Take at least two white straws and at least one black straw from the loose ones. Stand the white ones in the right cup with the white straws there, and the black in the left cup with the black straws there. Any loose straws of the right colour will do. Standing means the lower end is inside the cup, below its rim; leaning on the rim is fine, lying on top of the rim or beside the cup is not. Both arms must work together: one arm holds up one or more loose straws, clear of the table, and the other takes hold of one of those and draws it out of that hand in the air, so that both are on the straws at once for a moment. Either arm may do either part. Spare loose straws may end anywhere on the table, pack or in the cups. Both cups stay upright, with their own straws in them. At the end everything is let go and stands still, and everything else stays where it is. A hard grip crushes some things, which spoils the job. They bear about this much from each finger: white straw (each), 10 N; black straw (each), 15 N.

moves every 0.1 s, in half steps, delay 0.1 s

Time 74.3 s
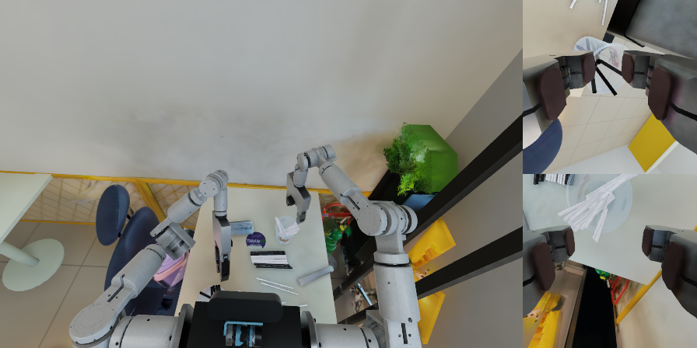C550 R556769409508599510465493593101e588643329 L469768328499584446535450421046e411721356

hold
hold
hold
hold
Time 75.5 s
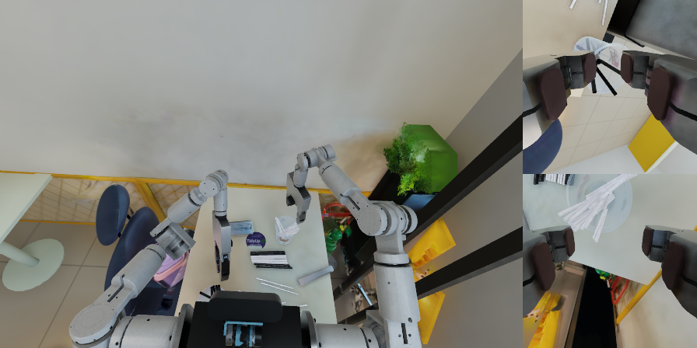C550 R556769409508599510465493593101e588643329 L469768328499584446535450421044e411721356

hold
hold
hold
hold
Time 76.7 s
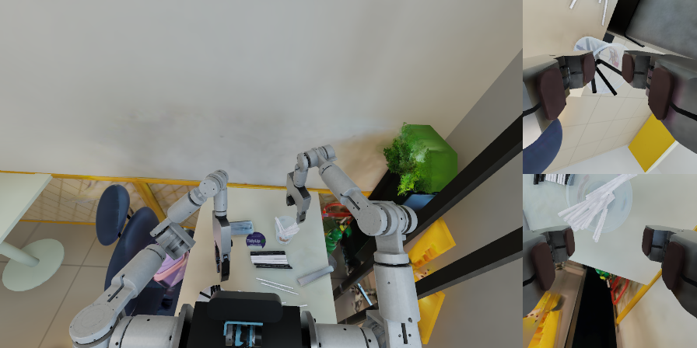C550 R556769409508599510465493593101e588643329 L469768328499584446535450421046e411721356

hold
hold
hold
hold
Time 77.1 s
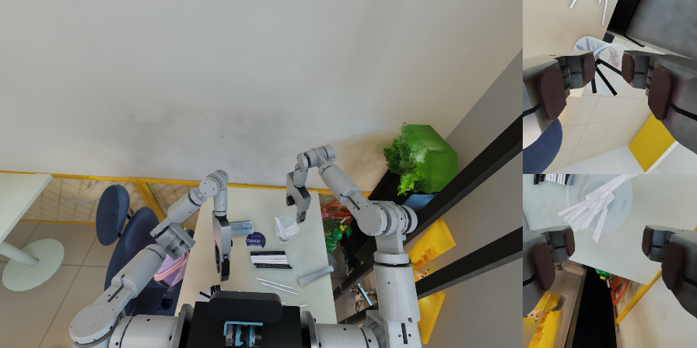C550 R556769409508599510465493593101e588643329 L469768328499584446535450421045e411721356

hold
hold
hold
hold
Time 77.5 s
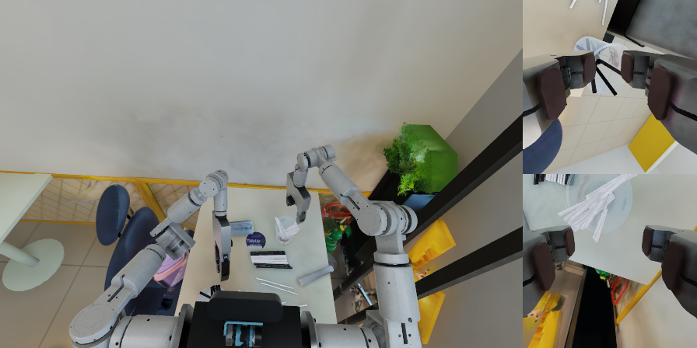C550 R556769409508599510465493593101e588643329 L469768328499584446535450421044e411721356

hold
hold
hold
hold
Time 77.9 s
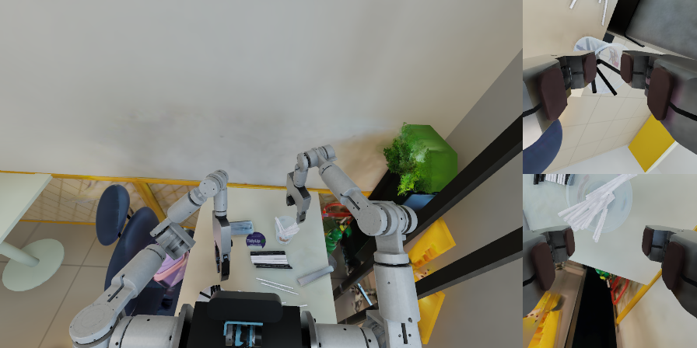C550 R556769409508599510465493593101e588643329 L469768328499584446535450421044e411721356

hold
hold
hold
hold
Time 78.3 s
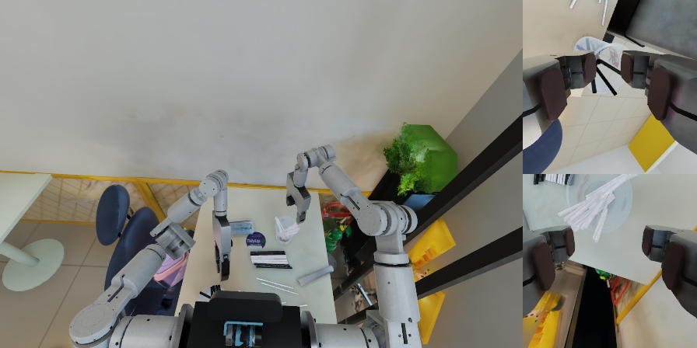C550 R556769409508599510465493593101e588643329 L469768328499584446535450421045e411721356

hold
hold
hold
hold
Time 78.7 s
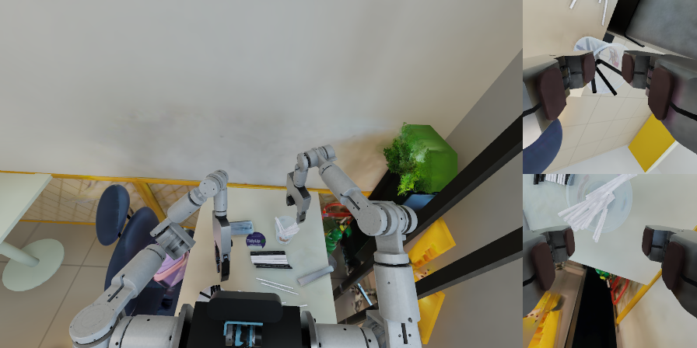C550 R556769409508599510465493593101e588643329 L469768328499584446535450421046e411721356

hold
hold
hold
hold
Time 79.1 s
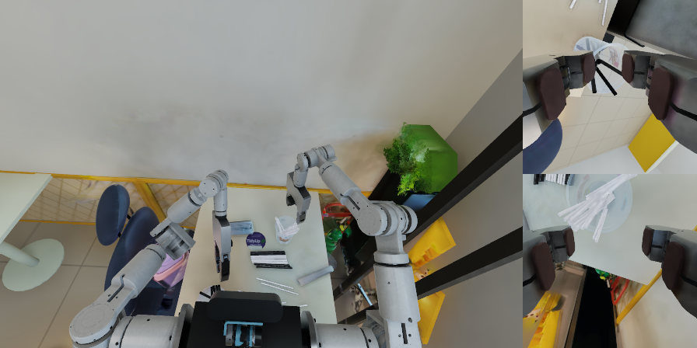C550 R556769409508599510465493593101e588643329 L469768328499584446535450421046e411721356

hold
hold
hold
hold
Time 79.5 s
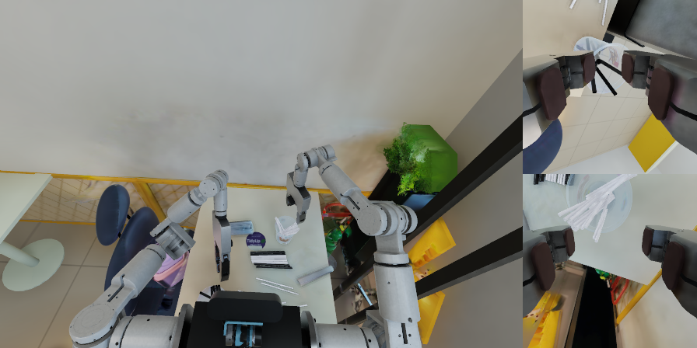C550 R556769409508599510465493593101e588643329 L469768328499584446535450421044e411721356

hold
hold
hold
hold
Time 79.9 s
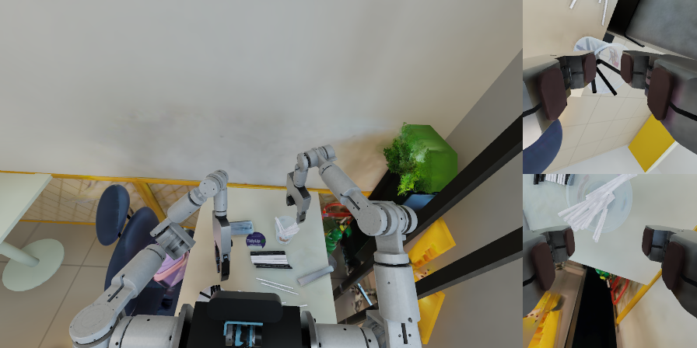C550 R556769409508599510465493593101e588643329 L469768328499584446535450421044e411721356

hold
hold
hold
hold
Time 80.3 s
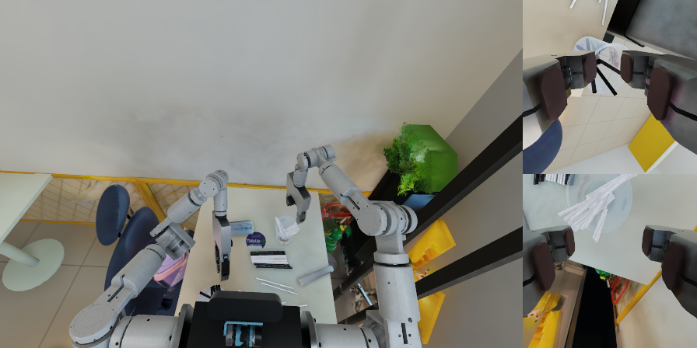C550 R556769409508599510465493593101e588643329 L469768328499584446535450421045e411721356

hold
hold
Le500500500
L506504496497502496500e498506499
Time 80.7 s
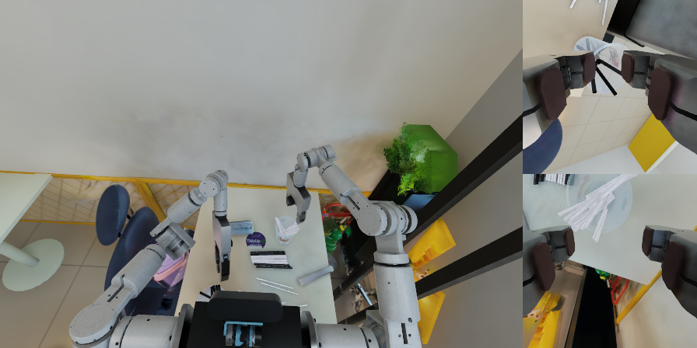C550 R556769409508599510465493593101e588643329 L469768328499584446535450421046e411721356

L515508492494506488500e497518496
L521510488491506482500e492528494
L529514485488506479500e490536493
L535516481488508474500e489542490
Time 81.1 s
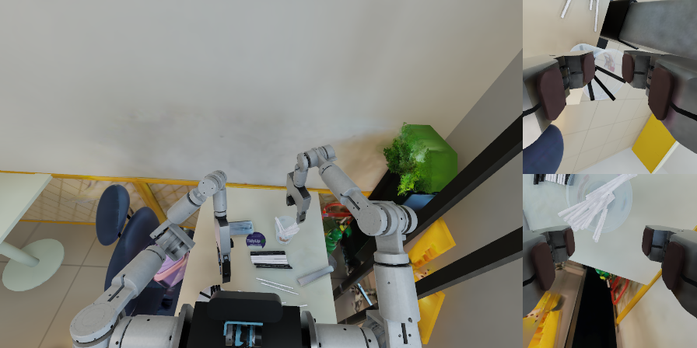C550 R556769409508599510465493593101e588643329 L473769326505581442527443422046e410725355

L541518479488508470500e486548487
L544518481486508465500e484556483
L548518483486508460500e482560478
L552518484487506458500e481564474
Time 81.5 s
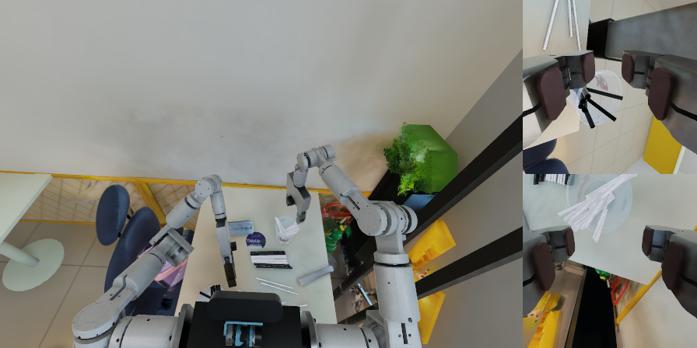C550 R556769409508599510465493593101e588643329 L482773322520572434505432427045e407736352

L552518487489504457500e481568469
L553520492491502454500e478570463
L552520498492500452500e475572459
L549522503496496452500e476572453
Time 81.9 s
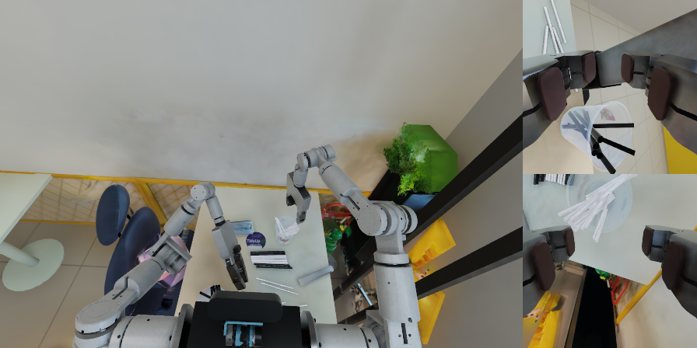C550 R556769409508599510465493593101e588643329 L493776320540557428478430432044e402749345

L547524509498494453500e474572448
L544528514500492453500e475568444
L539532521503488455500e474566439
L533536524507484457500e472566434
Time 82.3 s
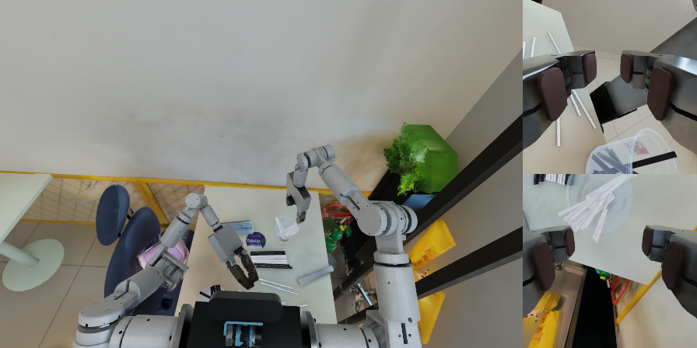C550 R556769409508599510465493593101e588643329 L504781323560539430458442431044e397764335

L527540528510482460500e472562432
L519546531513482464500e474554433
L513550533515480469500e475550431
L507554532515478472500e476546429
